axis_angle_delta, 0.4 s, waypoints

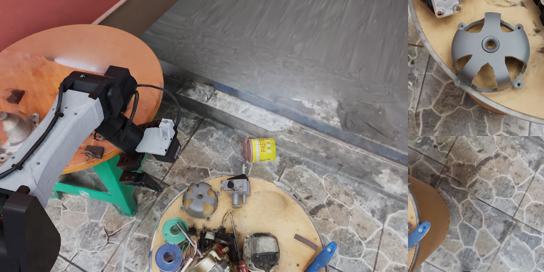R 274 -360 292, 45 0 -90, -1 -100 0, 98. L 425 94 102, -17 -60 -78, -95 31 -4, 98. Camera 100 18 705, 55 -1 -83, -2 -100 0

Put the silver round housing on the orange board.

left position: -3.9 -7.5 -7.4; rotation: -0.05 1.00 -0.02 6.4
